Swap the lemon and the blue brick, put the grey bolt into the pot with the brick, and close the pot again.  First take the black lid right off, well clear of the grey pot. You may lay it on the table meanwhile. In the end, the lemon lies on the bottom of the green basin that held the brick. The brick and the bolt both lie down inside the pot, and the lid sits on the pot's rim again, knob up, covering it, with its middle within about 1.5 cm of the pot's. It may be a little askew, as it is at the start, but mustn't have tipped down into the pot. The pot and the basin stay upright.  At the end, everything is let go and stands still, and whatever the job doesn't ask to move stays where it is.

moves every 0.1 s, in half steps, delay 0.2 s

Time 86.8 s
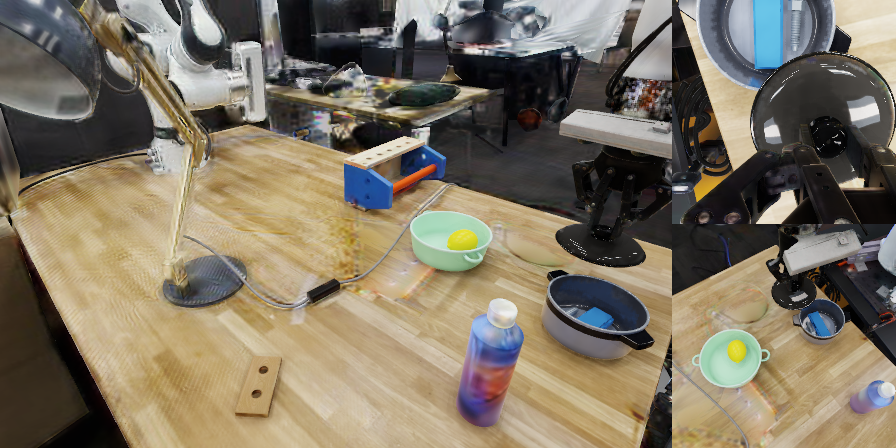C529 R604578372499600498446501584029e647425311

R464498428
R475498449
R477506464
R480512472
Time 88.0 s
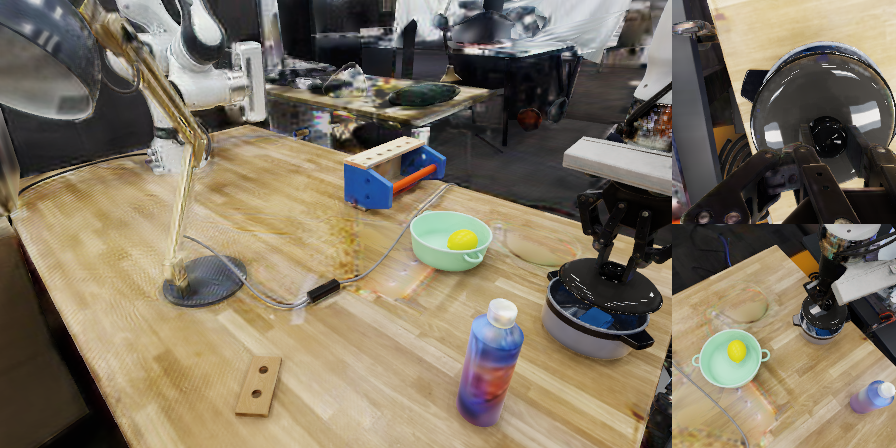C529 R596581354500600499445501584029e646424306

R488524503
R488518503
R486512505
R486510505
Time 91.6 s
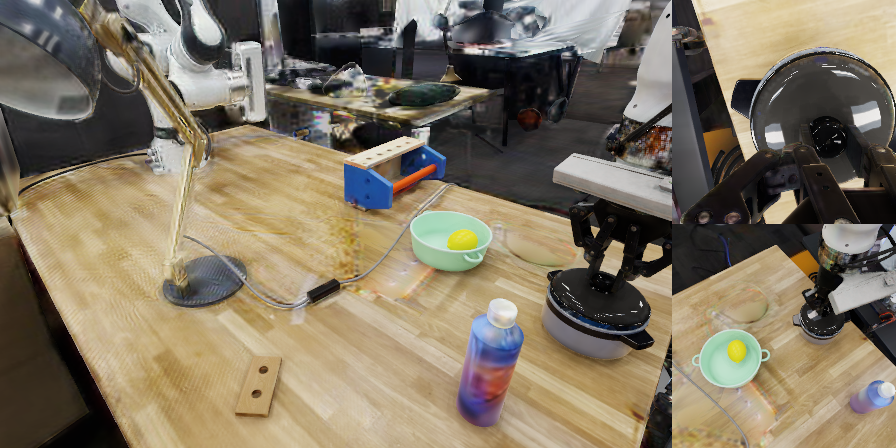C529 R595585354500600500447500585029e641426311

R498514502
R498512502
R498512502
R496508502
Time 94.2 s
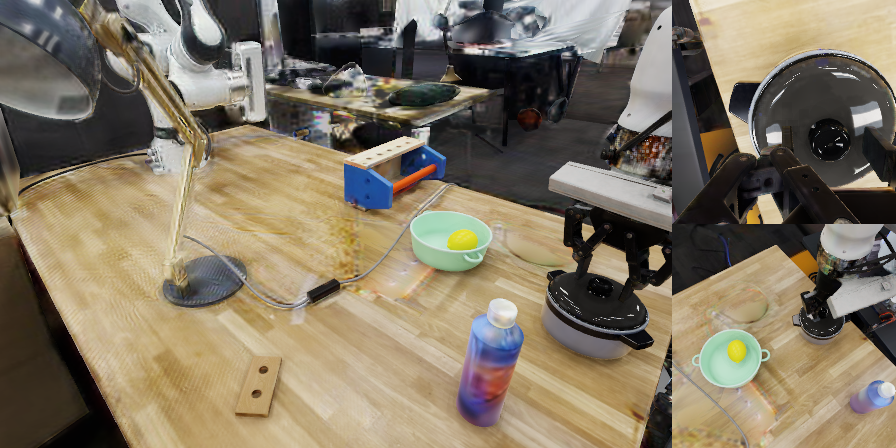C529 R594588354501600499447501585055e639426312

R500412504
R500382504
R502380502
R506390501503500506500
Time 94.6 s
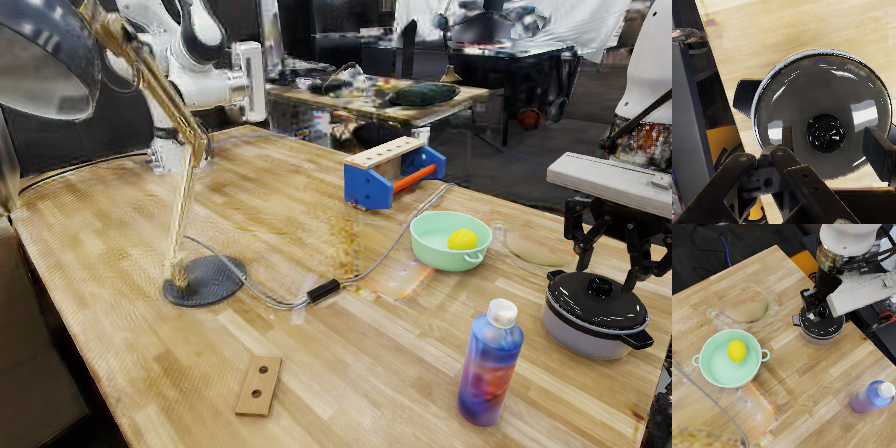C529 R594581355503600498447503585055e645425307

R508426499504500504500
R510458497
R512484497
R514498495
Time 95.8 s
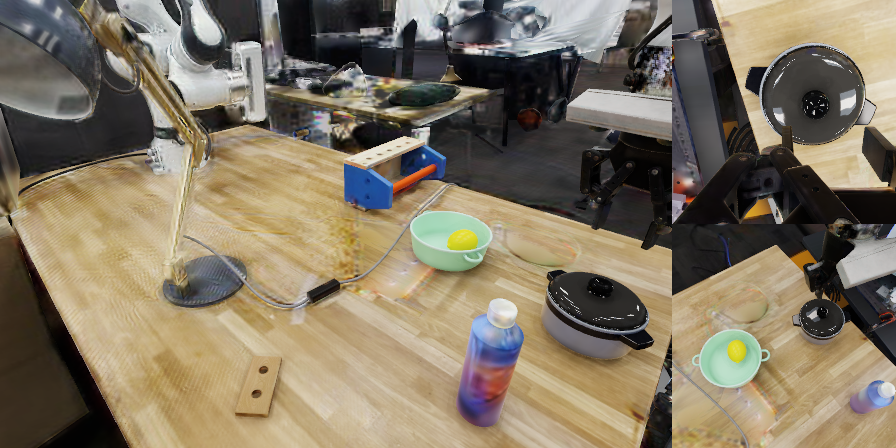C529 R594567355501600500447501585055e659424295

hold
hold
hold
hold
hold
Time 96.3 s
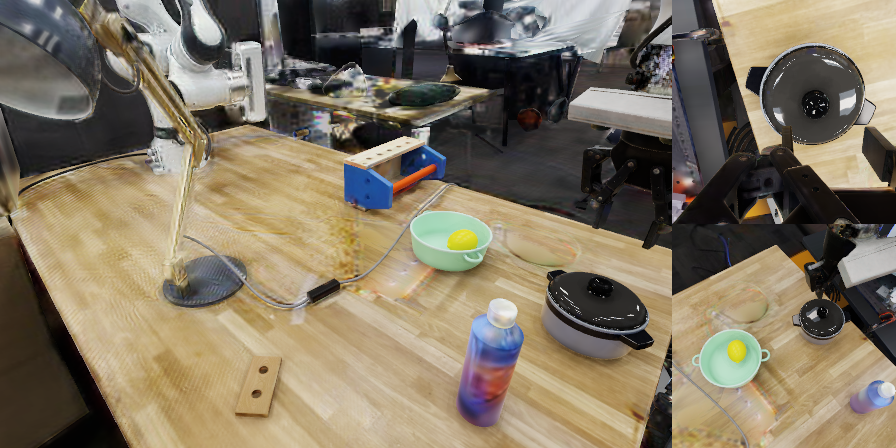C529 R594567355501600500447501585055e659424295

hold
hold
hold
hold
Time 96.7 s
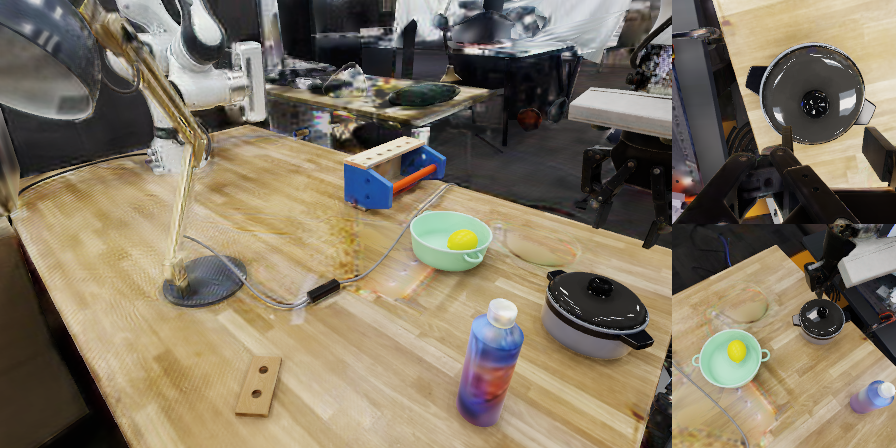C529 R594567355501600500446501584055e659424295

hold
hold
hold
hold
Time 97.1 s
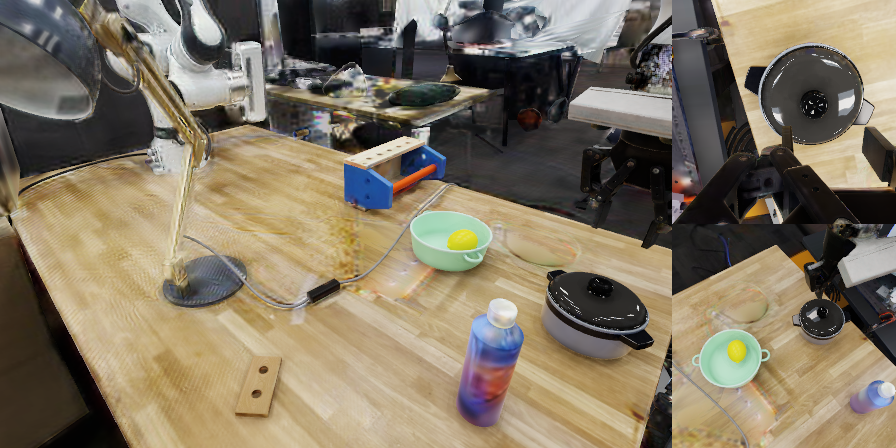C529 R594566355500600500446500584055e659424295

done
